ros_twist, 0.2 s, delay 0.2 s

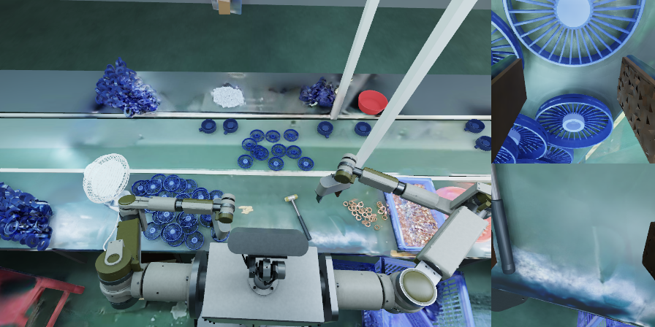R 424 -308 172, 0 0 -100, 35 -94 0, 84. L 288 195 59, -9 26 -96, -94 -34 -1, 51. Camera -113 35 1261, 54 2 -84, 4 -100 0

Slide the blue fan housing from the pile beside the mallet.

right_twist: {linear: {x: 0.000, y: 0.000, z: 0.000}, angular: {x: 0.00, y: 0.00, z: 0.00}}
right_gripper: {position: 0.084}
left_twist: {linear: {x: -0.019, y: 0.050, z: -0.023}, angular: {x: 0.00, y: 0.00, z: 0.00}}
left_gripper: {position: 0.052}
